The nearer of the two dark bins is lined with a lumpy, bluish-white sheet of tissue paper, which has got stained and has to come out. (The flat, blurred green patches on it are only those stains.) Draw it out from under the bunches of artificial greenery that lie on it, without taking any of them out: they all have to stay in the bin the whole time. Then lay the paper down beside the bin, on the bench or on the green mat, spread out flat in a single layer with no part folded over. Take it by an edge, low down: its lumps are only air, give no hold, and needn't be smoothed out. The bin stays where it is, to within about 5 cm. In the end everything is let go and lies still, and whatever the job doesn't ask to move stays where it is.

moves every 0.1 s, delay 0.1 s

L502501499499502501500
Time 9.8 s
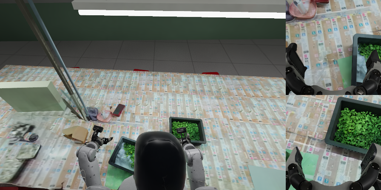C548 R568768382485557581599502517121e578765259 L420766384519559579597500476121e434761268

L504502497498504502500
L507504494495509504490
L510506492493513505490e466492497
L511506492493514506486e458488496
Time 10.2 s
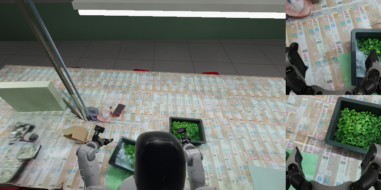C548 R568768382485557581599502517121e578765259 L423767382526564573593502465112e429759268

L511510489491515508491
L512510489491516507487
L512507491492516507491e461481504
L511507491492515507487e457477503
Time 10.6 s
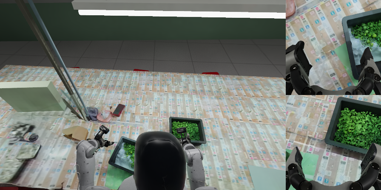C548 R568768382485557581599502517121e578765259 L428770377534575557583506444097e415754270

L510509489492515508491
L511509490492516507487
L512507491492516506491e470475514
L511507491492515507486e468471515
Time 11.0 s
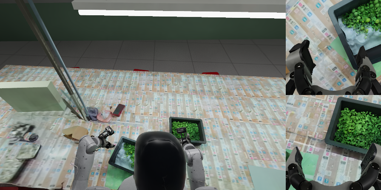C548 R568768382485557581599502517121e578765259 L433773373537583542569506428083e404747273

L509508489492515508490
L511508490492516507487
L511507491492515507491e484477522
L511506491492515507487e482472524
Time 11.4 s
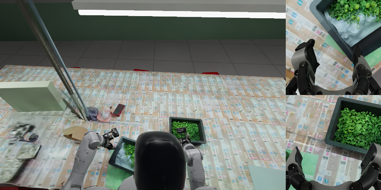C548 R568768382485557581599502517121e578765259 L438777369536590524551503414067e396738281

L509507490492515507491
L510507491492516507487
L511507491492516507491e491469529
L509506492492515508487e493468530
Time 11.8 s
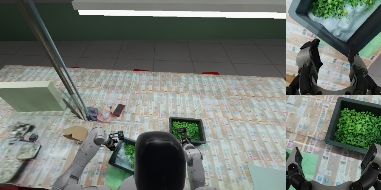C548 R568768382485557581599502517121e578765259 L443780364530595506530496405051e391728291

L508506491492515508491
L509506491492516507487
L510507492492516507491
L510507492493515507487
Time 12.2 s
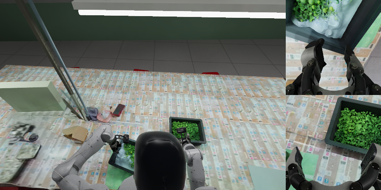C548 R568768382485557581599502517121e578765259 L448783359518597486506485401033e392716304

L510506492493515507491
L507511491493514507490e514481528
L504516491493514507494
L501524489494512506500
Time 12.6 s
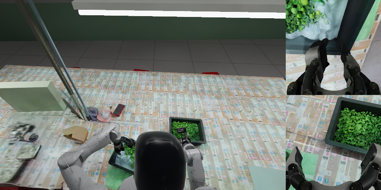C548 R568768382485557581599502517121e578765259 L451787356506597475490476403022e397709314

L500529488495510504500
L498531487495509504500e521459530
L495527490495509504500e531446538
L487519496497508506500e530458530
